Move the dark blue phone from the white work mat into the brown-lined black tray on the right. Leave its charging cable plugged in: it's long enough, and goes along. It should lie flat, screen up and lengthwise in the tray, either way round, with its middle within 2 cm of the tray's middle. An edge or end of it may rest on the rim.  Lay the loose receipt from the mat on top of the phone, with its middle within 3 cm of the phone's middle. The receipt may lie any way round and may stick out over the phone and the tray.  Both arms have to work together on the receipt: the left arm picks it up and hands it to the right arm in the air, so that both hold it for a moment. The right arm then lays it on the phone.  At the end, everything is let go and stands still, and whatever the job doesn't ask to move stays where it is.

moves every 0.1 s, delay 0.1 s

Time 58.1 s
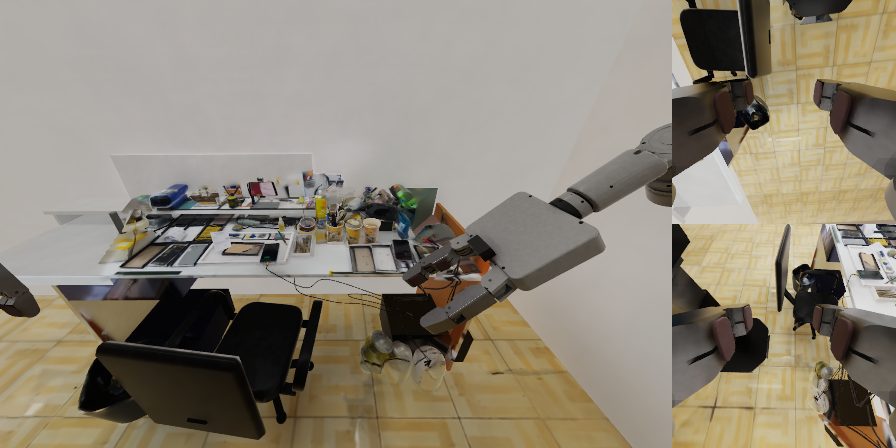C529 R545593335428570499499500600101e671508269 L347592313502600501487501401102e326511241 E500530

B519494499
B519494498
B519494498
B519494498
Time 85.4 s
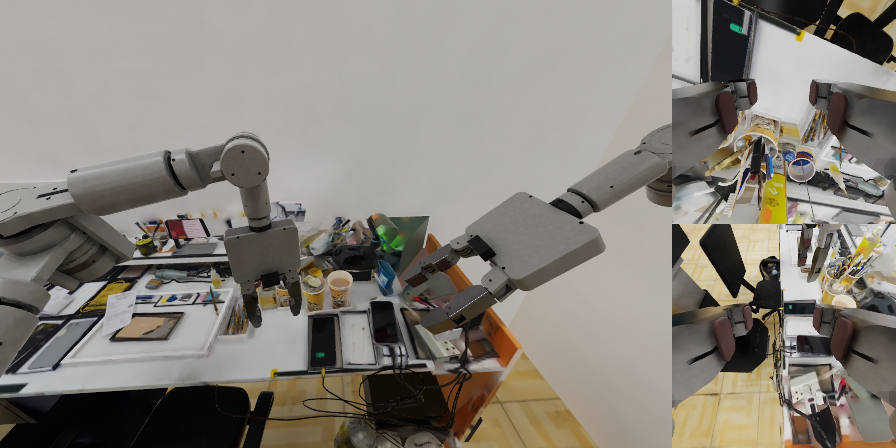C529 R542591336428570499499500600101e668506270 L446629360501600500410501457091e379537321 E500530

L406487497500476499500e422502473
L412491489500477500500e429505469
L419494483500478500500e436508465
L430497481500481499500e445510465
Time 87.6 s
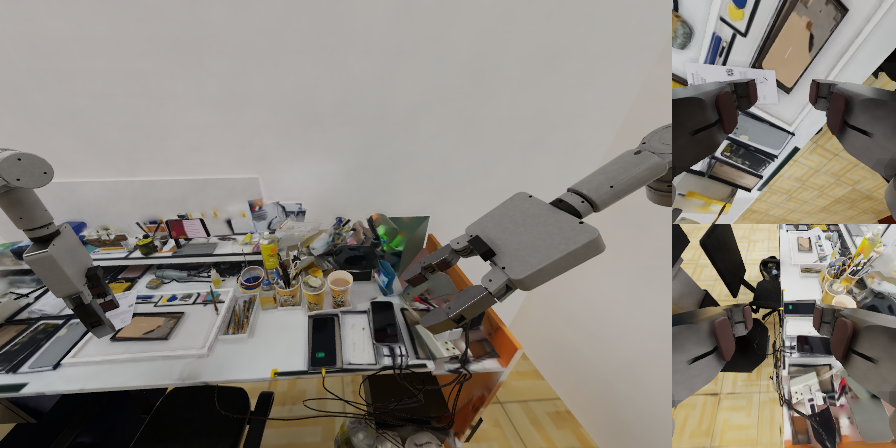C529 R542591336428570499499500600101e668506270 L328640360500600502562501421091e321552284 E500530

L497501499
hold
hold
hold
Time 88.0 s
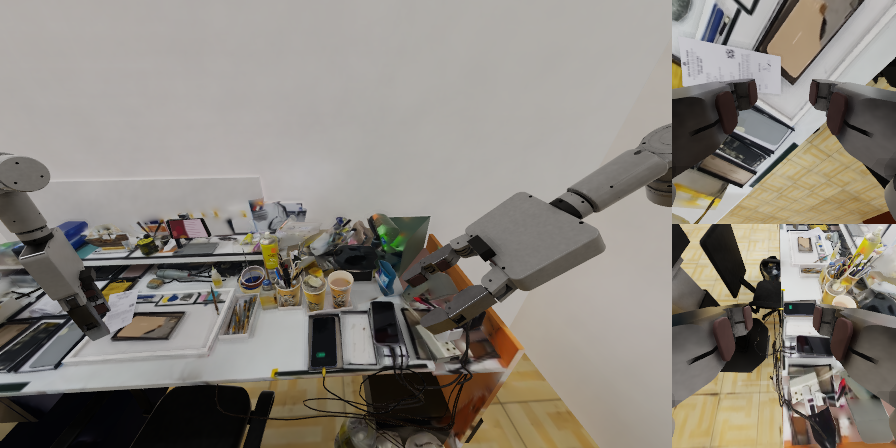C529 R542591336428570499499500600101e668506270 L328640360500600501562501422091e320553284 E500530

hold
L500505501500500499460
L500509503500500499460
L499510503500500500478
L499509503500500500483
L500509503500499500507
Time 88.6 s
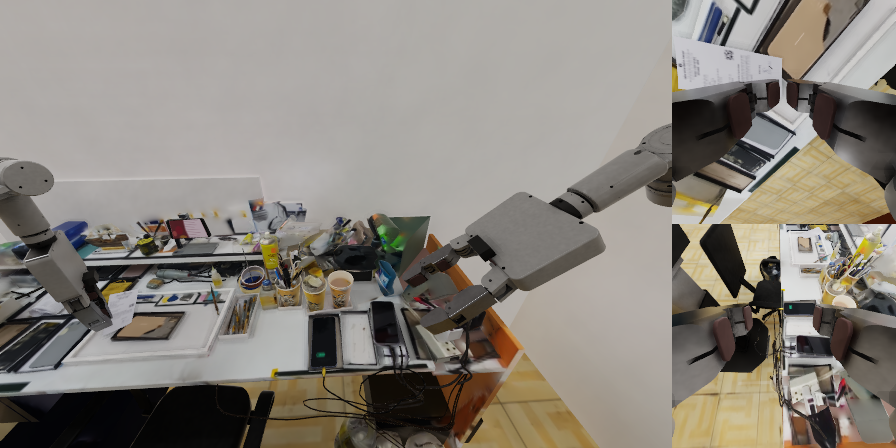C529 R542591336428570499499500600101e668506270 L328644361501600502563501422032e321554284 E500530

L500507502
L500506502
L499506502
L499506502
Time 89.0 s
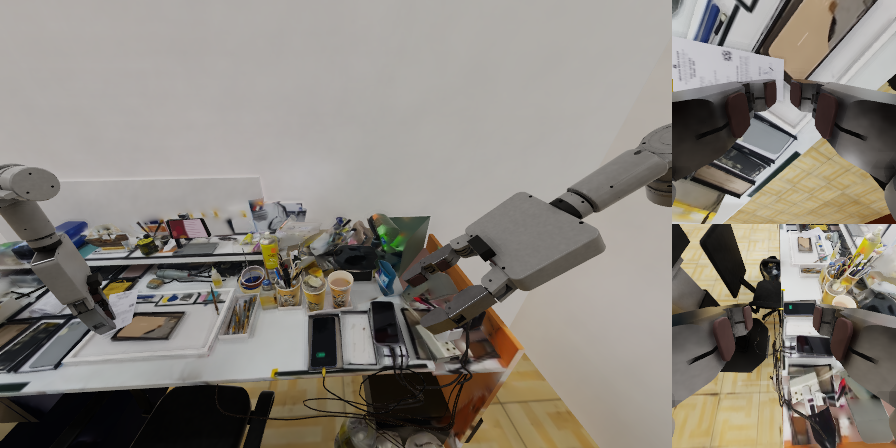C529 R542591336428570499499500600101e668506270 L328647362501600502563501423030e321555284 E500530

L500505501
L500504501
L500504501
L500503501
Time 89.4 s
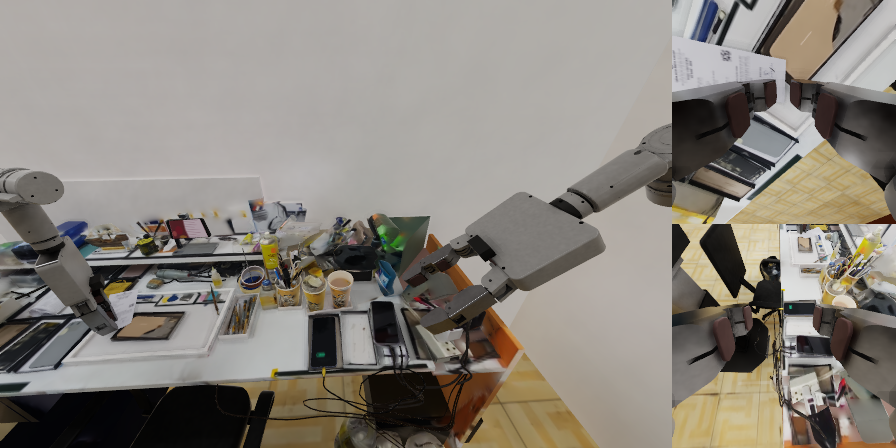C529 R542591336428570499499500600101e668506270 L328649363501600502563501423029e321556285 E500530

L500502501
L500503500
L500503500
L500502500
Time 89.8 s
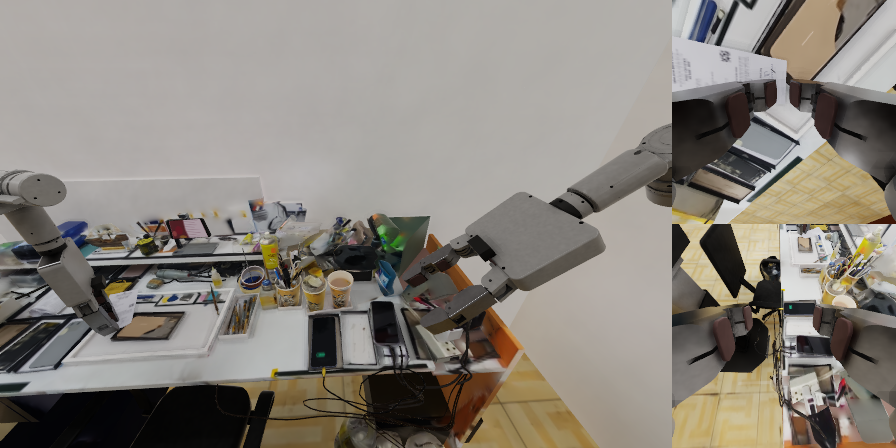C529 R542591336428570499499500600101e668506270 L328650363501600502563501423030e321556285 E500530

L500502500
L500502500
L500502500
L500502500
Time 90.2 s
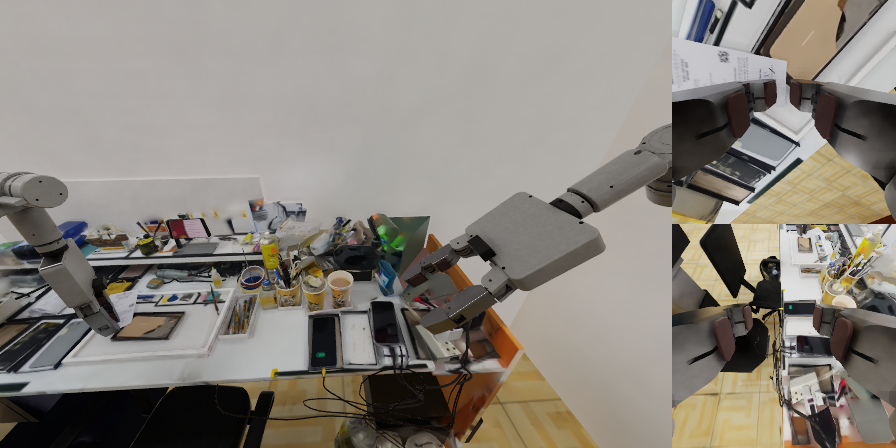C529 R542591336428570499499500600101e668506270 L328651363501600502563501423031e321556285 E500530

L499503500
L499503500
hold
L500501500
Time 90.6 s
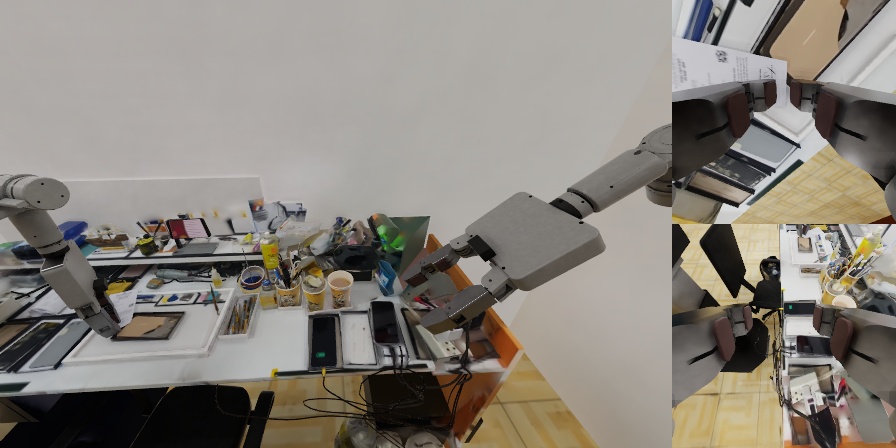C529 R542591336428570499499500600101e668506270 L328652363501600501563501423030e321557285 E500530

L500502500
L500502500
hold
hold
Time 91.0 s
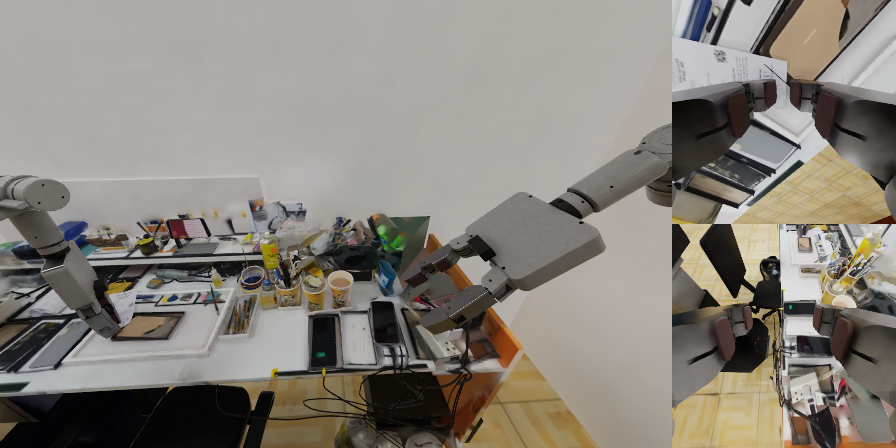C529 R542591336428570499499500600101e668506270 L328652363501600502563501423030e321557285 E500530

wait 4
L500501500
L500501499500500500486
L500500499500500500486
L499499500
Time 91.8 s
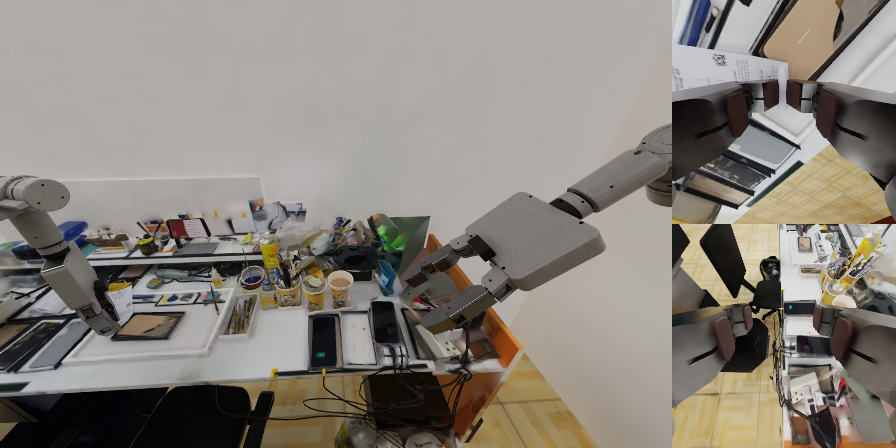C529 R542591336428570499499500600101e668506270 L328652363501600502563501422016e321557285 E500530

L500498499
hold
hold
hold
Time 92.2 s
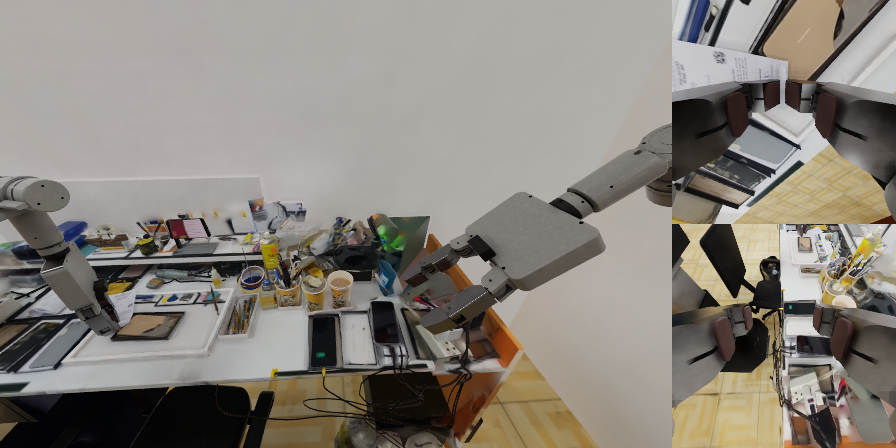C529 R542591336428570499499500600101e668506270 L328652363501600502563501422016e321557284 E500530

hold
hold
hold
hold
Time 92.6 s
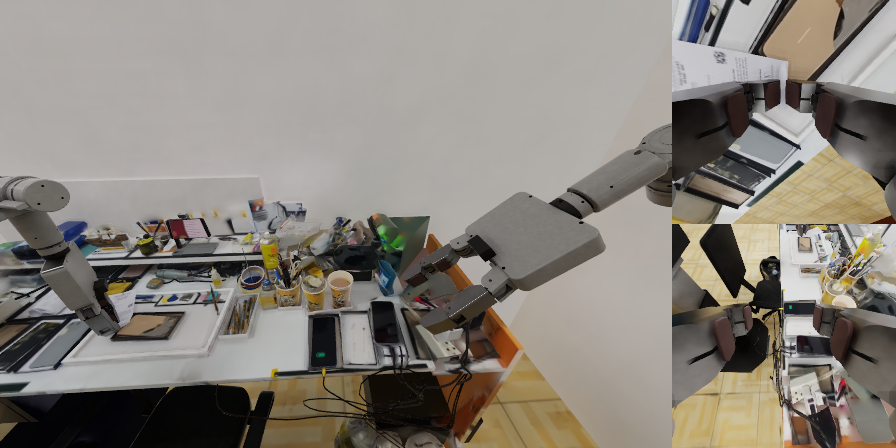C529 R542591336428570499499500600101e668506270 L328652363501600502563501422016e321557284 E500530

L500493500
L500487500
L500486501
L501485501
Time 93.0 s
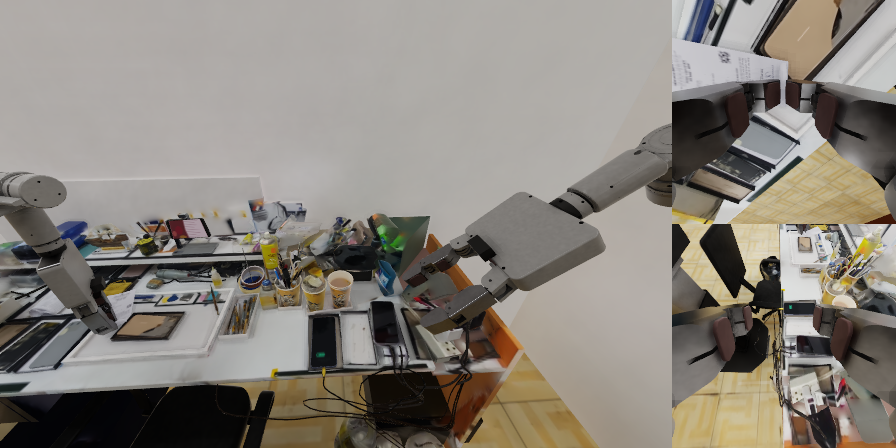C529 R542591336428570499499500600101e668506270 L327649363500600501564501423016e321556285 E500530

L501486501
L500491501
L500497501
hold
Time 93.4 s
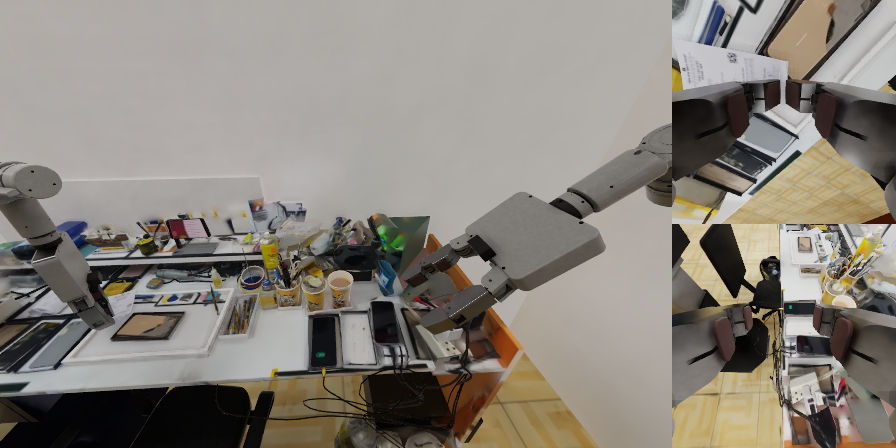C529 R542591336428570499499500600101e668506270 L328645363500600501564501423016e321554285 E500530

hold
hold
hold
hold
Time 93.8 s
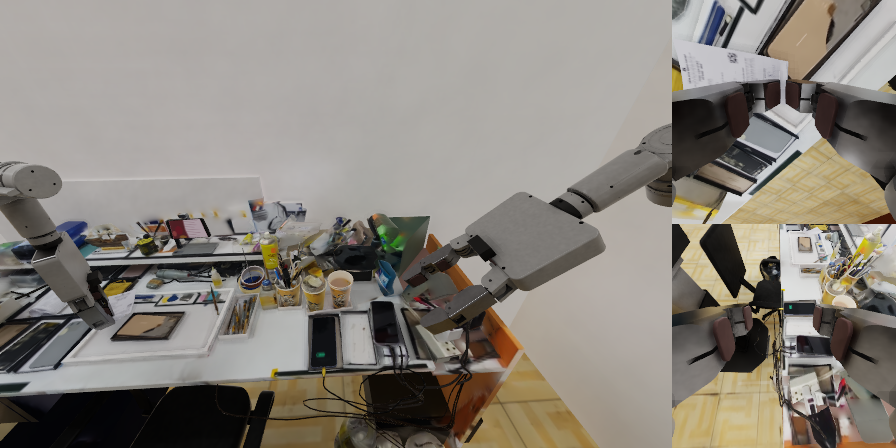C529 R542591336428570499499500600101e668506270 L328645363500600501564501423016e321554285 E500530

hold
hold
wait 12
L506487501500502500500e503493503
L520453503500506499500e511476511
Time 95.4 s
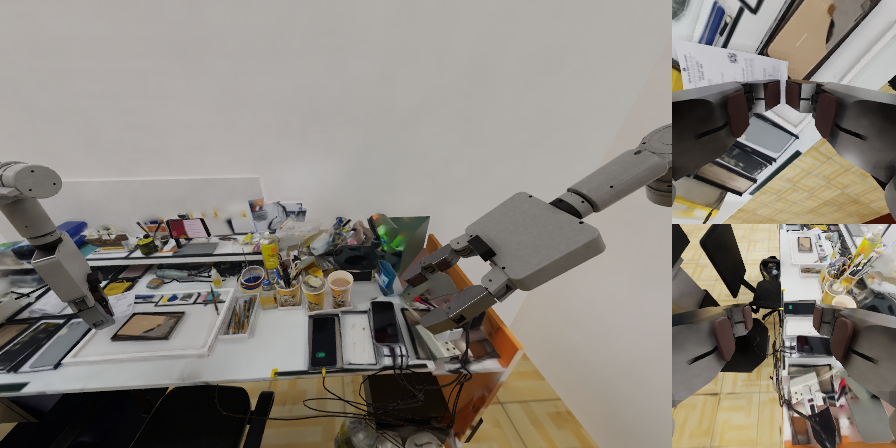C529 R542591336428570499499500600101e668506270 L329643363500600501563501422016e323550287 E500530

L534416503500510499500e521455517
L538396496501513500500e527443515
L533402490502512501500e526445507
L522434492502508502500e519461502
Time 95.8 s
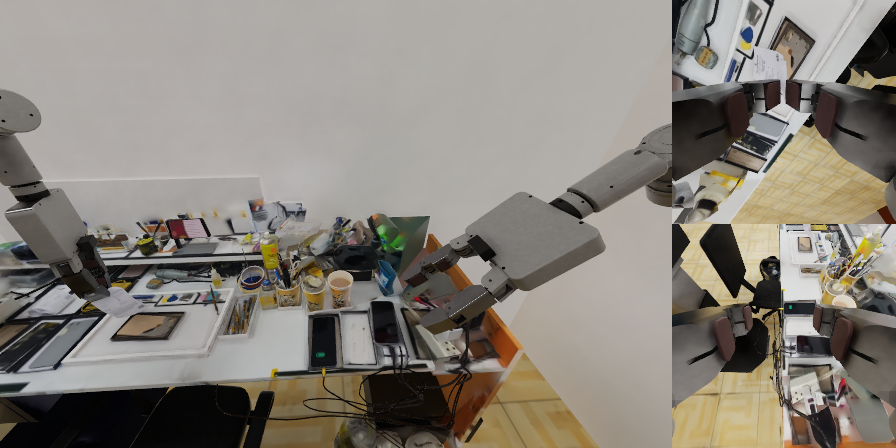C529 R542591335428570499499500600101e668506270 L344605361502600501548500412016e330536291 E500530

L508471498501503501500e509482500
L501494500
hold
hold
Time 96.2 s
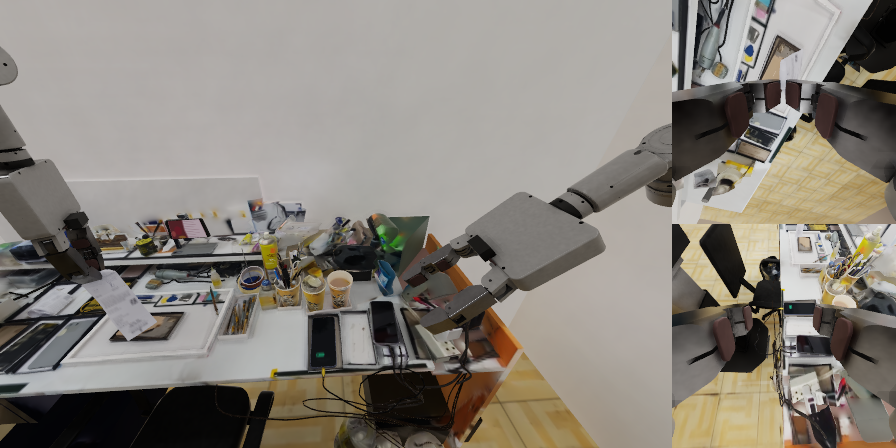C529 R542591336428570499499500600101e668506270 L346597360501600502546501411016e334528291 E500530

hold
hold
hold
hold
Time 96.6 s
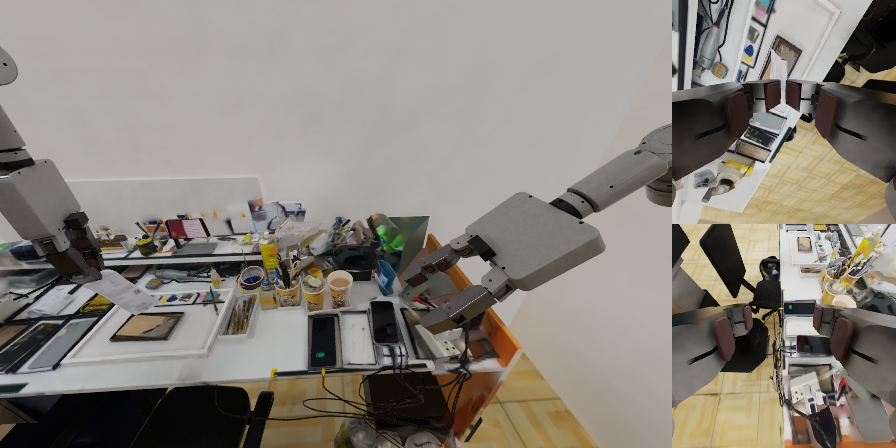C529 R542591336428570499499500600101e668506270 L346597360501600502546501411016e334528292 E500530

L507497503501501501500e503498502
L525491512502503501500e513493510
L550484522502506501500e529486521
L575480528503509502500e543481529
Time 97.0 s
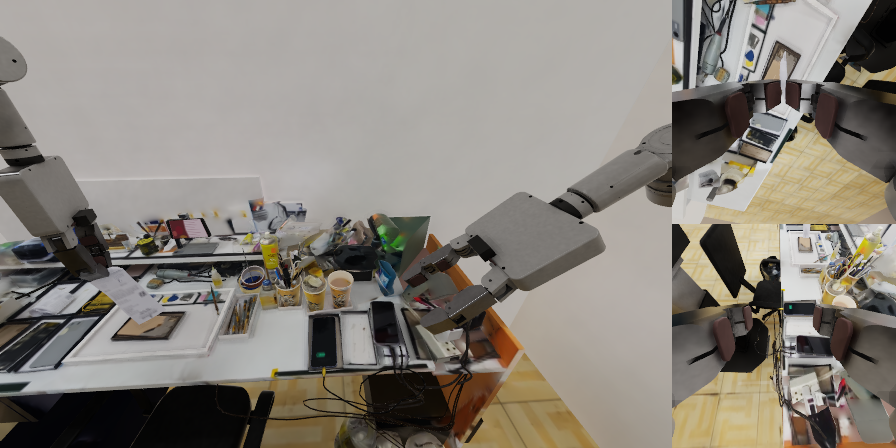C529 R542591336428570499499500600101e668506270 L356594364500600503542503409016e341525296 E500530

L599480527503512502500e556480533
L616484519502514501500e566482533
L627490508501514500500e573485530
L631498494499515500500e577490526
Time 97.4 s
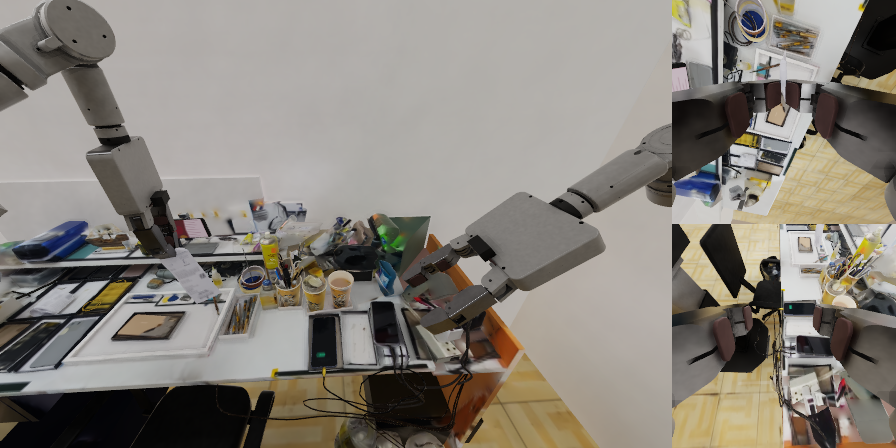C529 R542591336428570499499500600101e668506270 L403587372500600507525507403016e366518308 E500530

L626505480498515500500e576495520
L613510470497514500500e570499513
L594512466497512500500e560501507
L568511470497508500500e544502503
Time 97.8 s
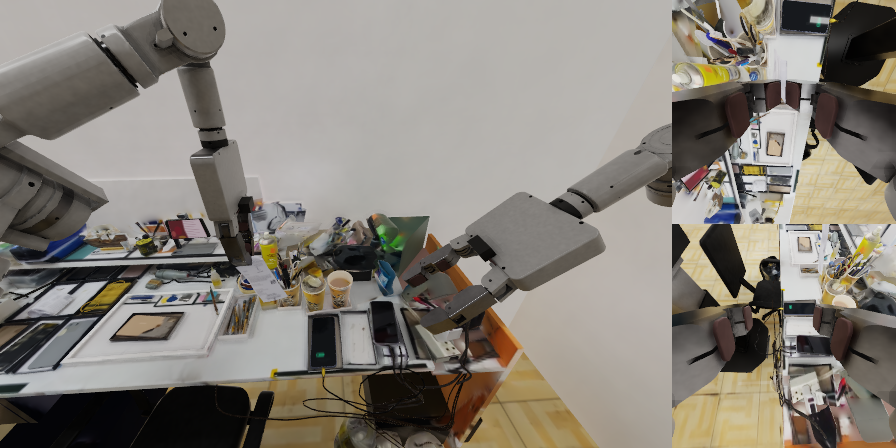C529 R542591336428570499499500600101e668506270 L451591362501600503505503400016e392517315 E500530

L540508479498505500500e527502501
L515503492e510501500
L502500499
hold
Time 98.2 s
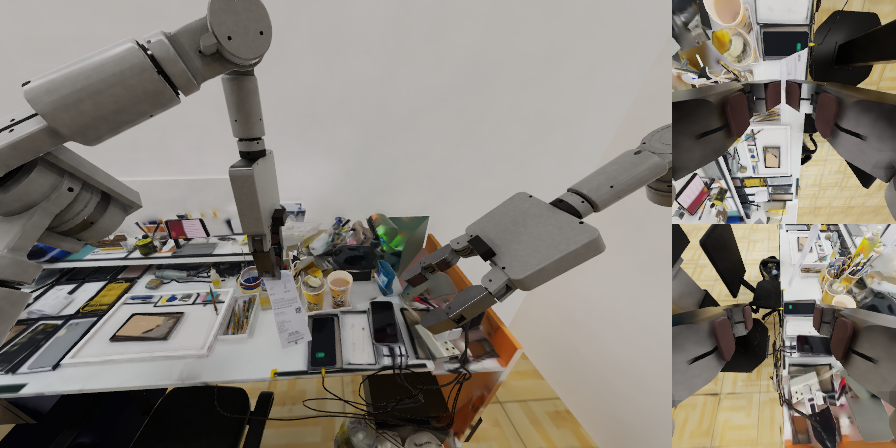C529 R542591336428570499499500600101e668506270 L461593356501600501501501400016e401517315 E500530

hold
hold
hold
hold
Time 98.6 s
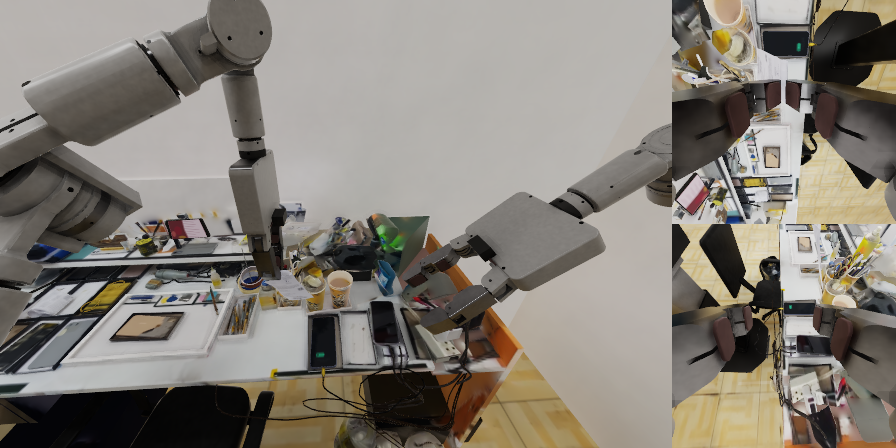C529 R542591336428570499499500600101e668506270 L461593356501600501501501400016e401517315 E500530

hold
hold
hold
R491500504e495498506
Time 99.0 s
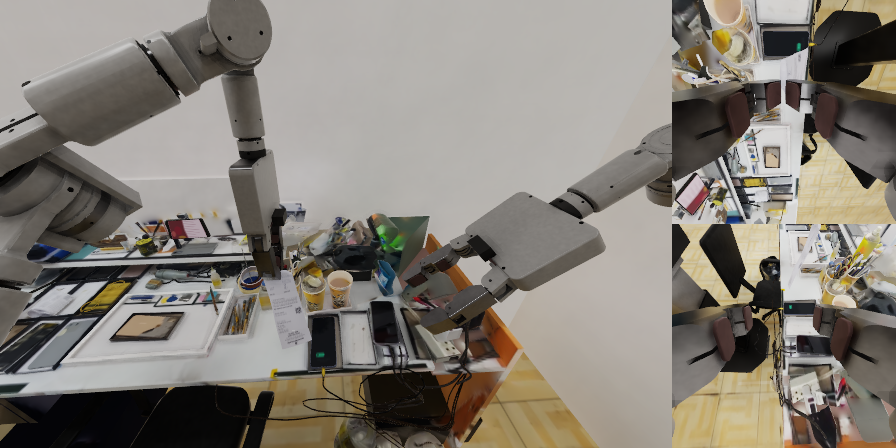C529 R542591336428570499499500600101e667505273 L461593356501600501501501400016e402517315 E500530

R469501515501499502500e483494523
R441505527501498505500e466493543
R419512533500498506500e452496558
R405523532500499506500e440504565
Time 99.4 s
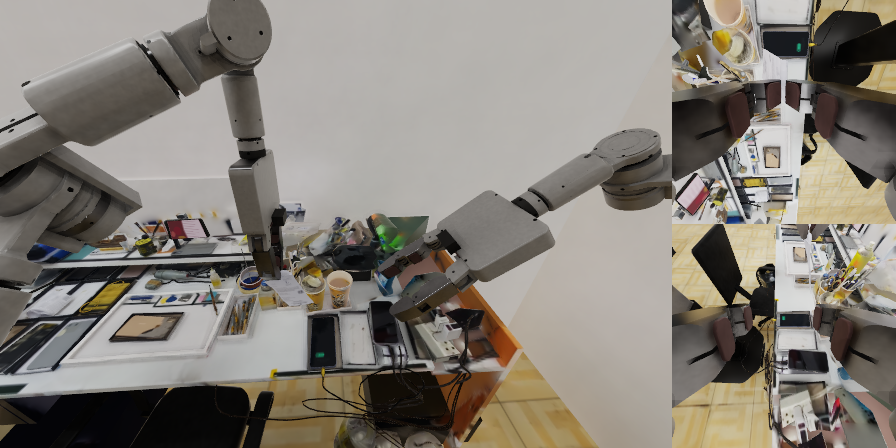C529 R520592347424565499498498600101e654505286 L461593356501600501501501400016e401517315 E500530

R396534528499499506500e432512566
R399542518498500505500e429520560
R411542508498501503500e436524547
R430538498498500502500e448523534
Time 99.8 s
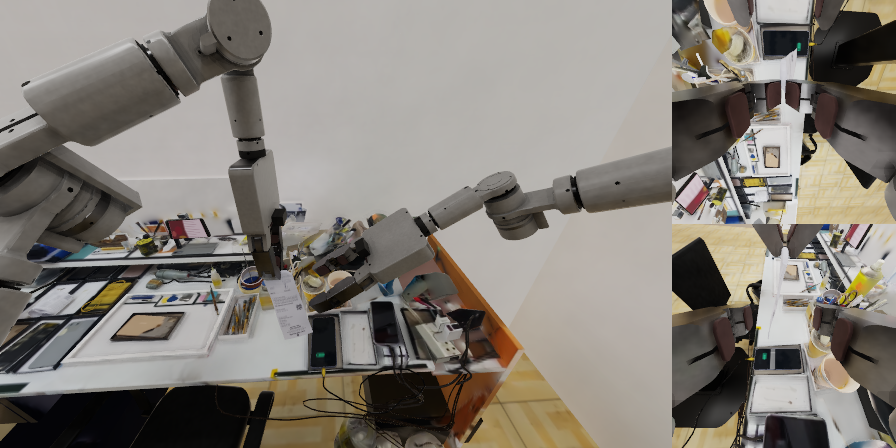C529 R479607358419559500500499600101e630510309 L461593356501600501501501400016e401517315 E500530

R457524495e467515519
R484510496e487506507
R497502499
hold
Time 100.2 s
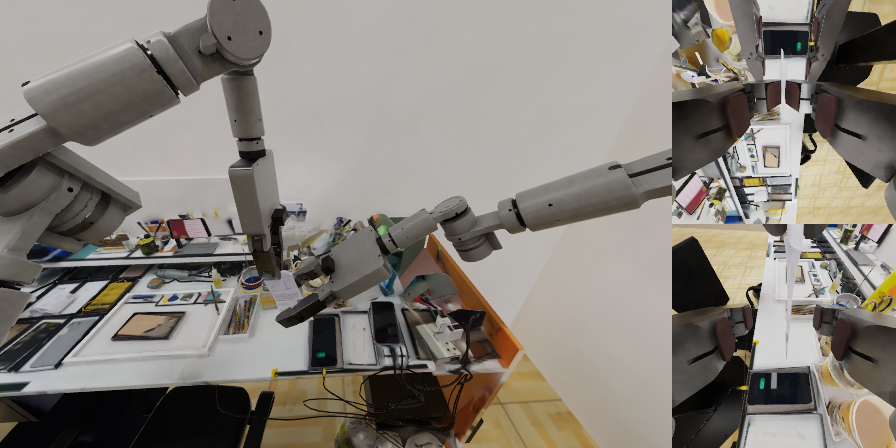C529 R467613356419558499498500600101e619515316 L461593356501600501501501400016e401517315 E500530

hold
hold
hold
hold
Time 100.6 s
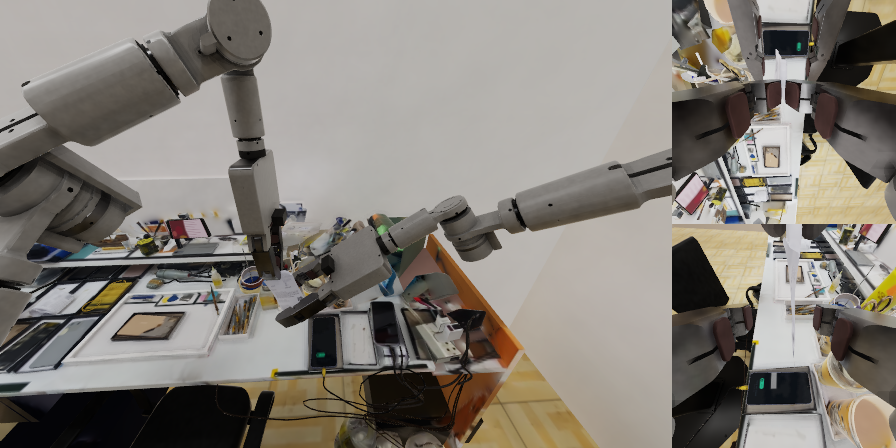C529 R467613356419558499498500600101e619515316 L461593356501600501501501400016e401517315 E500530

hold
R500500500499500500460
R500501501499500499460
R500501502500501499460
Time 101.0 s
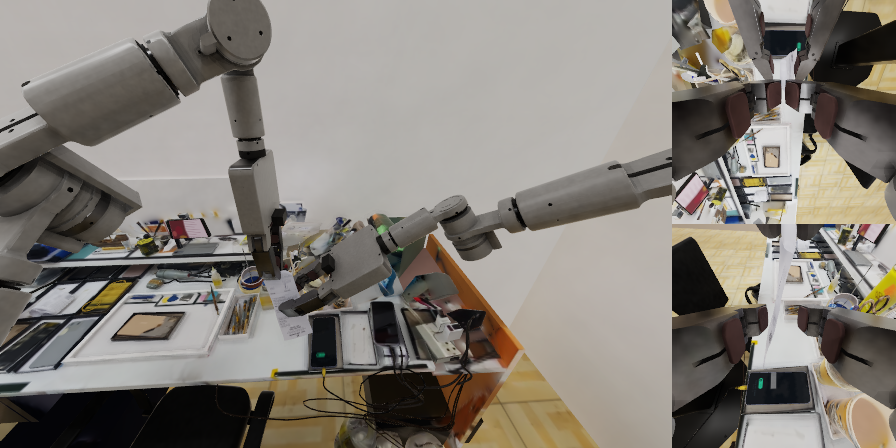C529 R468613358419558499500501600062e619514316 L461593356501600501501501400016e401517315 E500530

R500500500500500500460
R500499499500500500495
hold
hold
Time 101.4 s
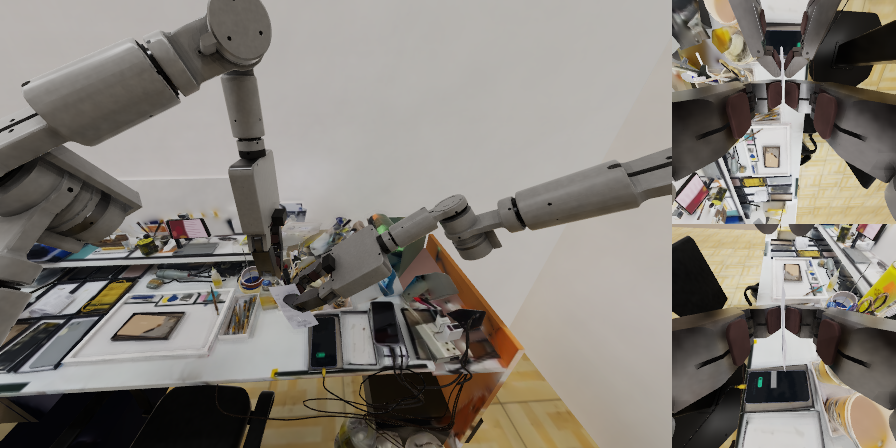C529 R468613357419559499500501600016e618514316 L461593356501600501501501400016e401517315 E500530

hold
hold
hold
hold
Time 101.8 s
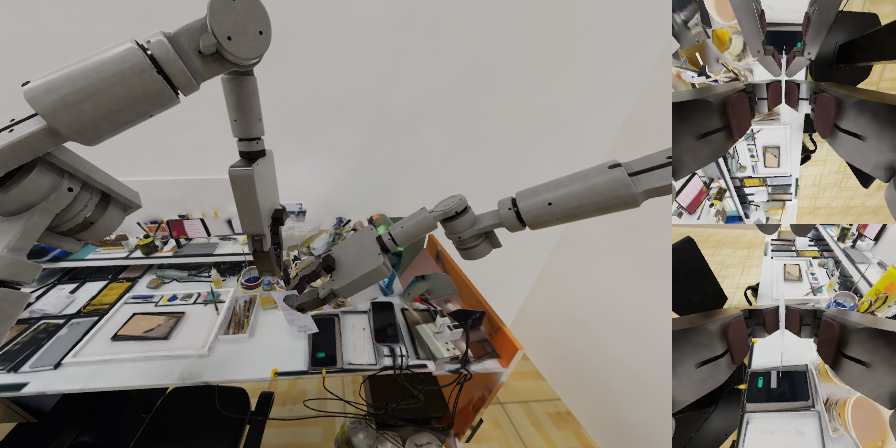C529 R468613357419559499500501600016e618514316 L461593356501600501501501400016e401517315 E500530

hold
hold
hold
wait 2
L500494499500500500534
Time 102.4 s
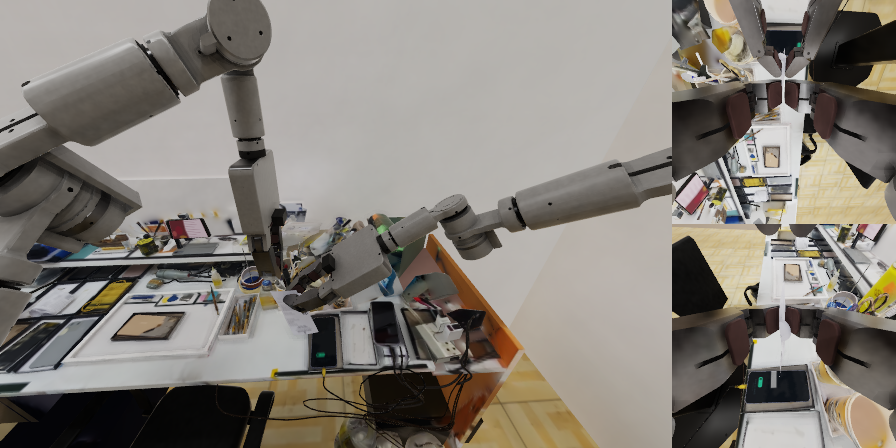C529 R468613357419559499500500600016e618514316 L461593356501600501501501400016e402517315 E500530

L500488500500500500534
L501486500500500500510
L501485500
L501488500
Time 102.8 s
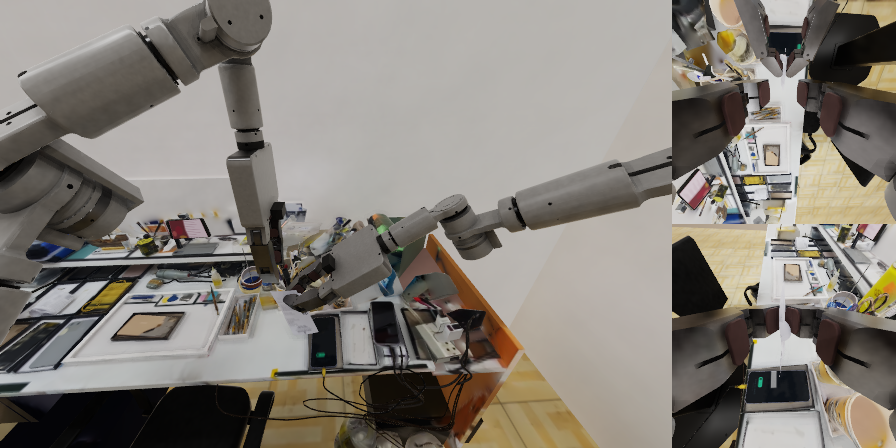C529 R468613357419559499500500600016e618514316 L461587357502600501502501400049e404515314 E500530

L500494500
hold
hold
hold
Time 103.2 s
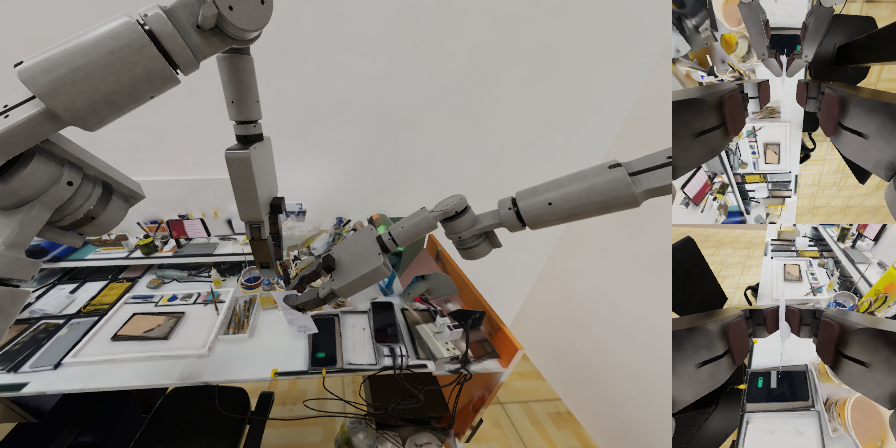C529 R468613357419559499500500600016e619515316 L461586357502600501502501400049e405514313 E500530

R501500499501498501500e504505503
R503501497503495504500e514515506
R507504496507492506500e524527510
R514505497510490508500e534538510
R519507500513489509500e540545508
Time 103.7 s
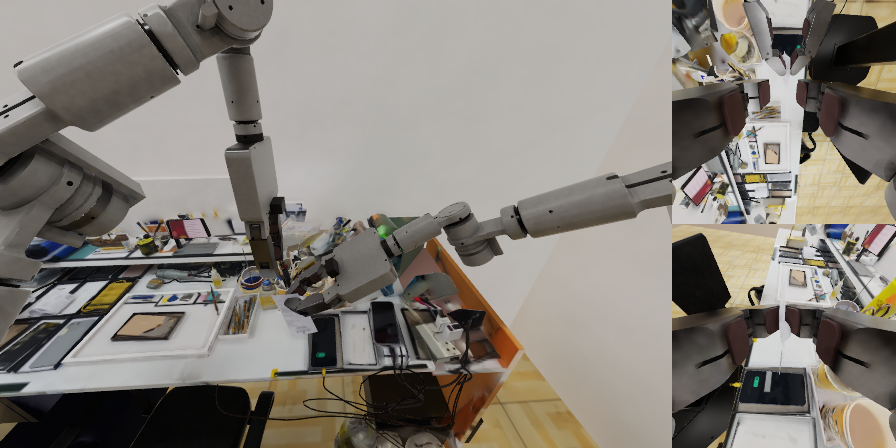C529 R470614356415552496488489599016e627524318 L461586357502600501502501400049e405514313 E500530

R524509504515490509500e541547504
R527512506515492509500e540546499
R527514508513494507500e535540496
R525514507511496505500e527532494
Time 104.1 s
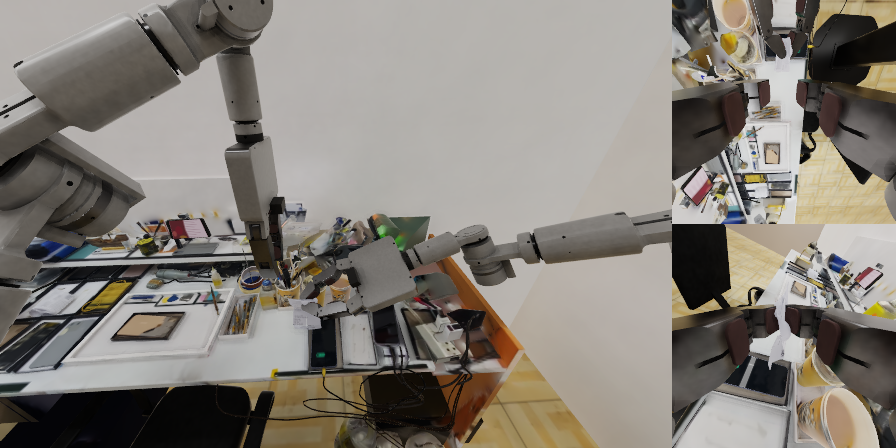C529 R481619357410543495478466591016e642541319 L461586357502600501502501400049e405514313 E500530

R516509505507498503500e517518495
R507504502e507507498
R502501501
hold
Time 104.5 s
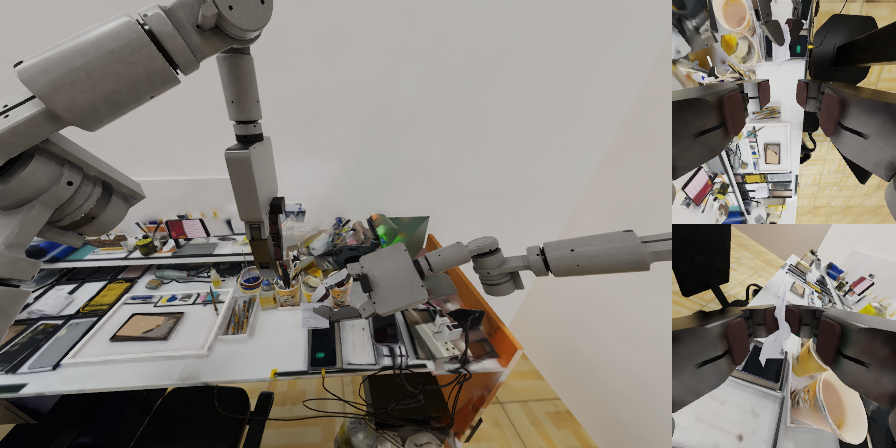C529 R485621358409541496478460589016e647548318 L461586357502600501502501400049e405514313 E500530

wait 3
R501505497
R502511495
R502513494499500499500
R503513494e498501501
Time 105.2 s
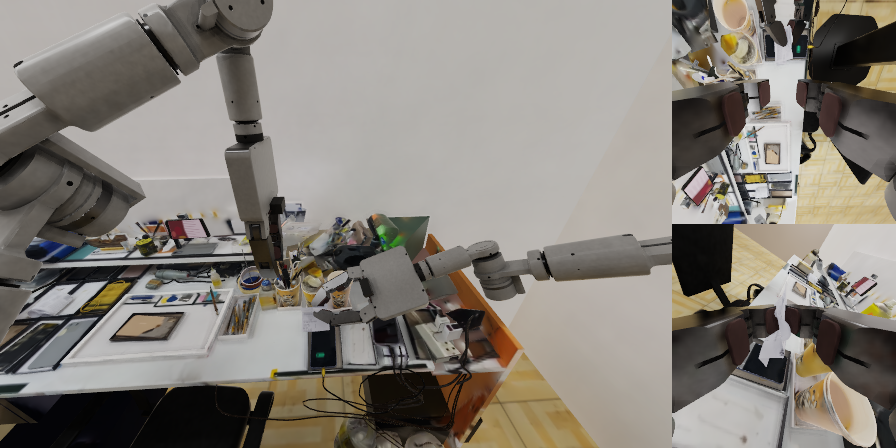C529 R485625356409541495477460589016e648549318 L461586357502600501502501400049e405514313 E500530

R501507496
R501508496497499499500
R502511496495500499500
R503513497495501499500
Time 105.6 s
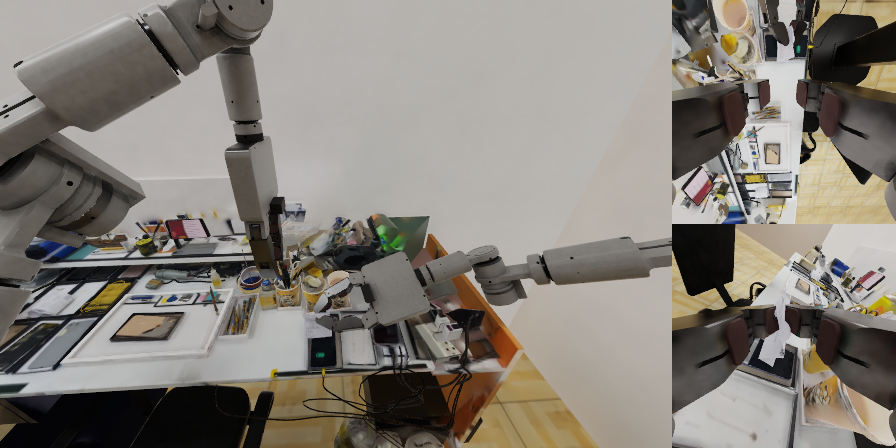C529 R487629356409542494477463590016e647550318 L461586357502600501502501400049e405514313 E500530

R501511495495500499500
R501511494496499499500
R501509496497500499500
R500509498496500499500
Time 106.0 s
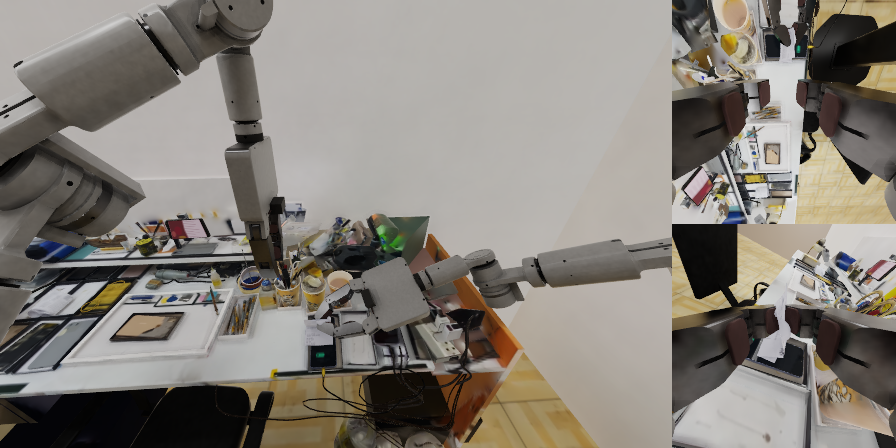C529 R487634353410543491476469592016e645551320 L461586357502600501502501400049e405514313 E500530

R500509498495500499500
R500509498496500499500
R500508499497500499500e491497504
R500507499496500499500e491496504
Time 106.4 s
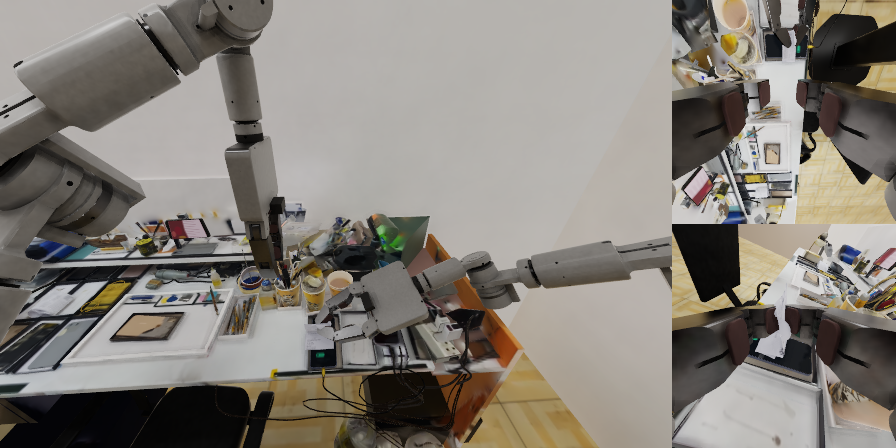C529 R487638353411543489476476594016e643551321 L461586357502600501502501400049e405514313 E500530

R501507499497500499500
R500506500497500499500
R500505499497500499500
R500505499
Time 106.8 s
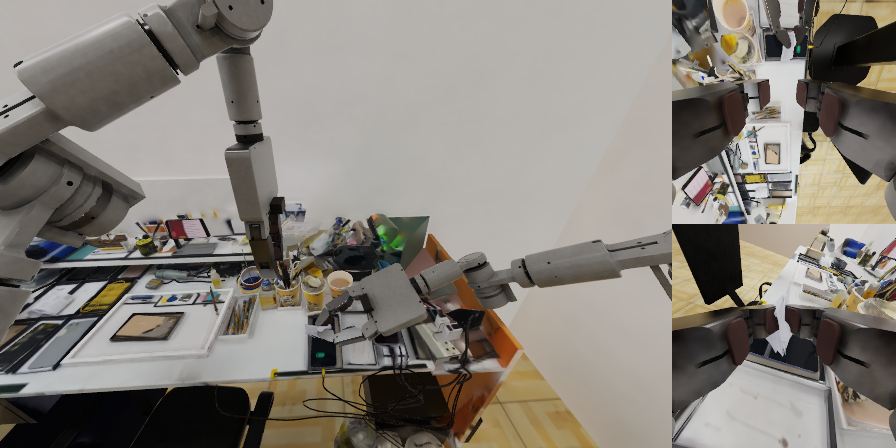C529 R487640352411544486476480595016e640551322 L461586357502600501502501400049e405514313 E500530

R500504500498500499500
R500503500
R500503500498500500500
R501504500
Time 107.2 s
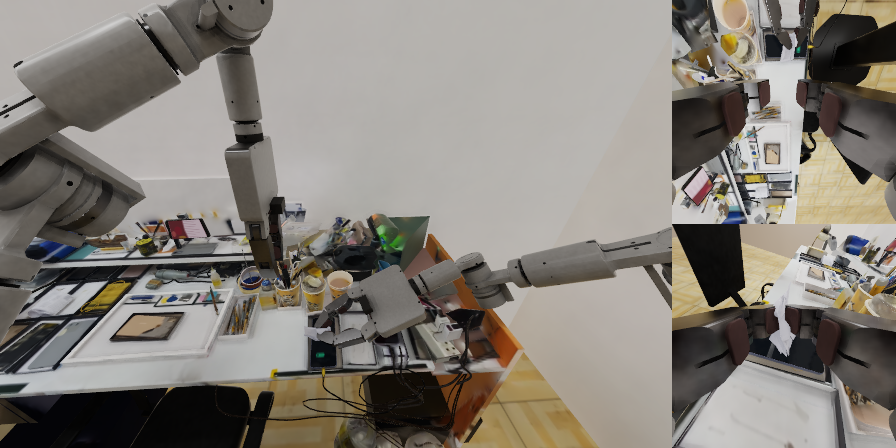C529 R487640352411543484475484596016e639552323 L461586357502600501502501400049e405514313 E500530

R500504500
R500503500499500499500
R500503500
R501503501499500499500
